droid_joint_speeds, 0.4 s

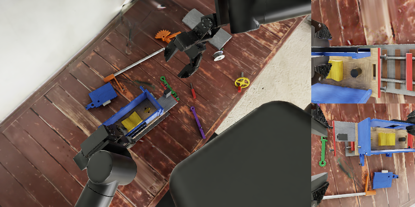R joints -47 -84 74 -118 -32 20 34, 363 -263 206, 19 50 -85, 97 -22 9, 70. L joints -39 37 -73 -121 159 -63 68, 321 52 150, -5 -26 -96, 99 -17 0, 15. Camera 180 48 953, 18 -20 -96, -75 -66 0

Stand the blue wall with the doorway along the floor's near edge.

[0.00, 0.00, 0.00, 0.00, 0.00, 0.00, 0.00, 0.15, 0.07, -0.02, 0.04, 0.06, -0.05, 0.07, 0.00, 1.00]
